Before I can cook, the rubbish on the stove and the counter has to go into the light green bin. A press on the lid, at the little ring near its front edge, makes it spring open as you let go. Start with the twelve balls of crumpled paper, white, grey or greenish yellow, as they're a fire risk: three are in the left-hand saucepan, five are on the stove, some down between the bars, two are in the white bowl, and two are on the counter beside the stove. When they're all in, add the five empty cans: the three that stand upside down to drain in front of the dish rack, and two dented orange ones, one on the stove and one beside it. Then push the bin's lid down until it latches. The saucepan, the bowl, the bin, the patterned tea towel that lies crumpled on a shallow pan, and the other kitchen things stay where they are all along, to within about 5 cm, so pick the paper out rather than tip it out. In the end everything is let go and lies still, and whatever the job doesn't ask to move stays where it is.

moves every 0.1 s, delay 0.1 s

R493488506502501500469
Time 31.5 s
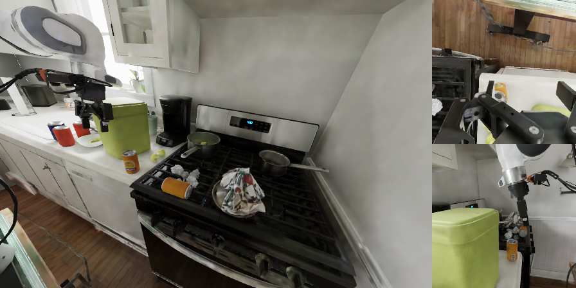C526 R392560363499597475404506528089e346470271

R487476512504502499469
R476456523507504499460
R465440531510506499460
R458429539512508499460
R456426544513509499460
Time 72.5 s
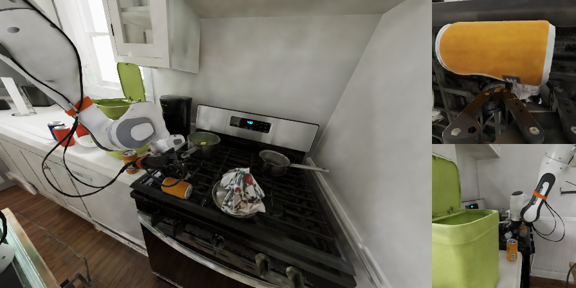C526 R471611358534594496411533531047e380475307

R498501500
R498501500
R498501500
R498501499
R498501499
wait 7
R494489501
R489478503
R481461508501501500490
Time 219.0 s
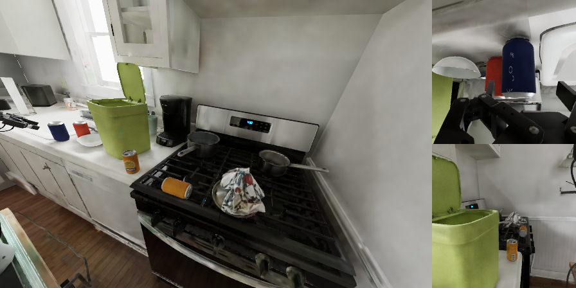C526 R260589424550559563421502561089e323494338

hold
hold
hold
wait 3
R506509510
R514517519
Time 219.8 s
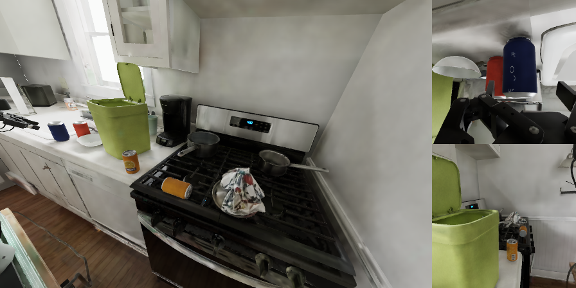C526 R261589424550559563421502561089e324494338

R519522526
R520525530
R515524529
R511524526
R507521522
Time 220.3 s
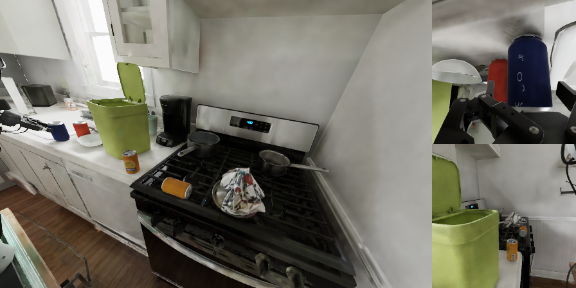C526 R270596432551560561422502562089e326495341

R504518520
R501515517
R499512516
R497509513
R495507511
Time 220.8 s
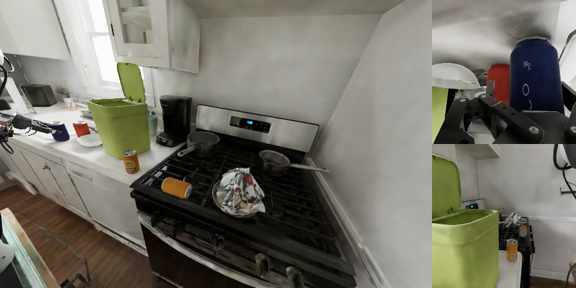C526 R273601436551560561421503562089e327497343

R494505510503499500460
R493505509503499500460
R493505509503499500460
R493505508502500500460
R494505506501501500460
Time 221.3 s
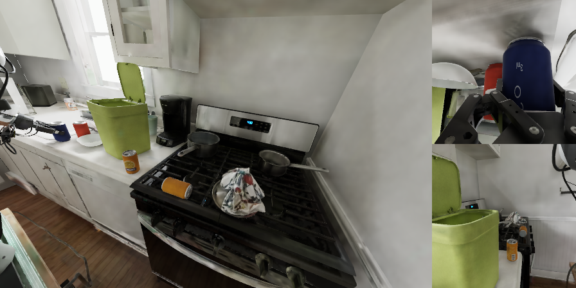C526 R272601438550559563420502561067e327498343

R496505502501501500460
R497505499500501500460
R498505498
R499505497
R499505497
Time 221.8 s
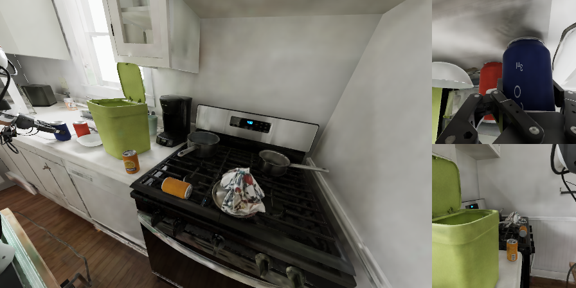C526 R271601439550559564421502561066e326498344

R500505497
R500505497
R500505497
R500505497
R500505497
R500505497
R500505497
R500505497
R500505497
R498491491
R497477484499501501490
R510455479498503504490
R526435475497505507490
R546421476496506509490
R560418477495505509490
